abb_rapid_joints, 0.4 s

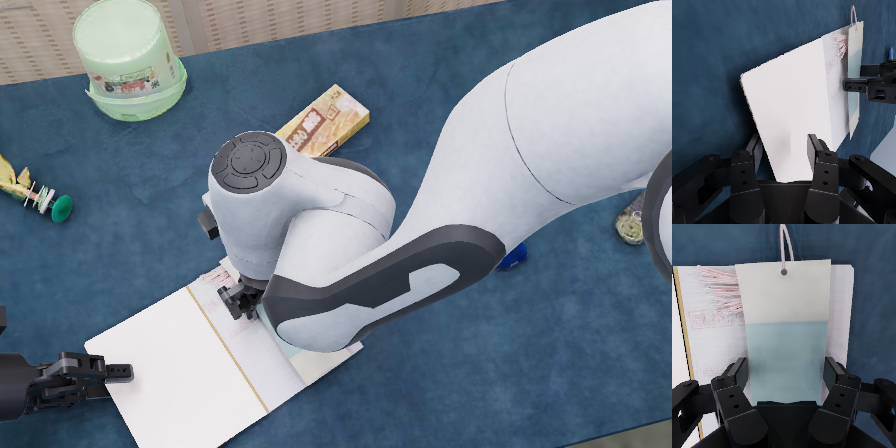R joints -21 37 47 -128 -49 145 -5, 454 14 20, 0 1 -100, 39 -92 -1, 66. L joints 13 18 5 -146 -65 123 27, 380 232 35, 6 -76 -65, 5 -65 76, 42. Camera 119 3 859, 45 -10 -89, -21 -98 0
T_ROB_R: MoveAbsJ [-21.2,37.0,47.4,-128.1,-49.1,144.6,-4.9], vmax, fine, tool0;
T_ROB_R: g_MoveTo 66.2;
T_ROB_L: MoveAbsJ [13.3,18.2,5.4,-145.9,-65.3,123.5,27.0], vmax, fine, tool0;
T_ROB_L: g_MoveTo 41.7;

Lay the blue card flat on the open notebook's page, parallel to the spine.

T_ROB_R: MoveAbsJ [-20.7,37.4,46.8,-127.9,-49.7,145.0,-4.5], vmax, fine, tool0;
T_ROB_R: g_MoveTo 85.0;
T_ROB_L: g_MoveTo 42.0;
